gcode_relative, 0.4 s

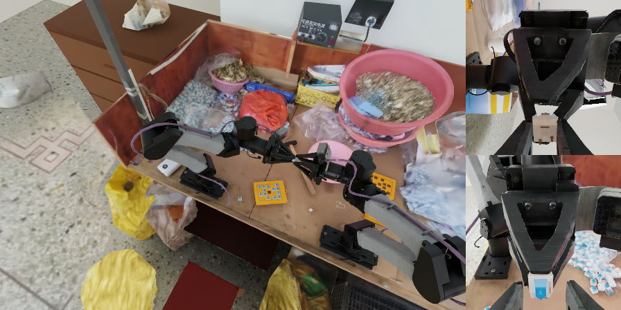R 124 -24 241, 0 100 -10, 100 0 -1, 25. L 122 3 243, 0 -100 -1, 1 -1 100, 13. Camera -353 0 928, 49 23 -84, 43 -90 0

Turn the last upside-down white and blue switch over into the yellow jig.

T1 G91 G1 X-1.5 Y0.2 Z-0.3 A-0.1 B0.0 C0.1 S8.8
T2 G91 G1 X0.7 Y0.0 Z0.0 A0.0 B0.0 C0.2 S0.0
